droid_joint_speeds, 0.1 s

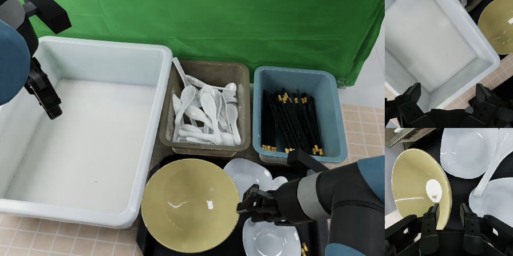R joints -192 -116 151 -124 -56 -4, 277 -85 120, 8 55 -83, -12 -82 -56, 34. L joints -203 -116 111 -85 -91 17, 334 303 351, 0 -2 -100, -64 -77 1, 85. Camera 4 -2 792, 57 8 -82, 14 -99 0

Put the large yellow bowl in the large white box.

[0.11, 0.20, 0.07, -0.34, 0.00, 0.13, 0.60, 0.00, 0.00, 0.00, 0.00, 0.00, 0.00, 0.00]
